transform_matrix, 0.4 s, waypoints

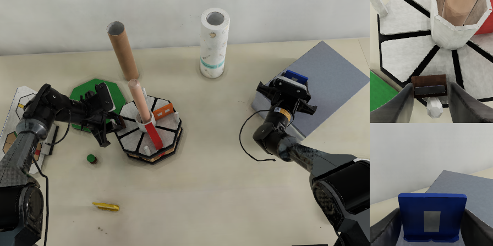R 480 -298 157, 83 -51 -21, -52 -85 0, 61. L 398 216 123, 16 -48 -86, -95 -32 0, 35. Camera 70 22 865, 39 0 -92, -5 -100 -2
right matrix: 0.183 -0.520 0.834 0.480 -0.111 -0.854 -0.508 -0.298 0.977 0.000 -0.214 0.157; gripper: 0.061
left matrix: 0.282 -0.946 0.161 0.398 -0.815 -0.325 -0.479 0.216 0.506 0.004 -0.863 0.123; gripper: 0.035

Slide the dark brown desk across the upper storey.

right matrix: 0.178 -0.528 0.831 0.479 -0.120 -0.849 -0.514 -0.298 0.977 -0.008 -0.215 0.156; gripper: 0.020
left matrix: 0.291 -0.943 0.160 0.398 -0.816 -0.332 -0.474 0.217 0.500 0.007 -0.866 0.119; gripper: 0.050
